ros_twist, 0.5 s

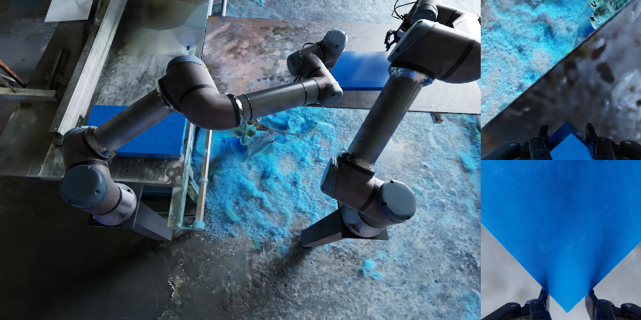R 781 -697 59, 0 0 -100, 67 74 0, 43. L 561 -304 52, 24 -6 -97, 64 76 11, 45. Camera -205 3 906, 42 0 -91, 4 -100 2

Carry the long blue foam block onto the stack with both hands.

right_twist: {linear: {x: -0.005, y: 0.018, z: 0.015}, angular: {x: 0.00, y: 0.00, z: 0.00}}
right_gripper: {position: 0.020}
left_twist: {linear: {x: -0.003, y: 0.014, z: 0.015}, angular: {x: 0.00, y: 0.00, z: 0.00}}
left_gripper: {position: 0.020}
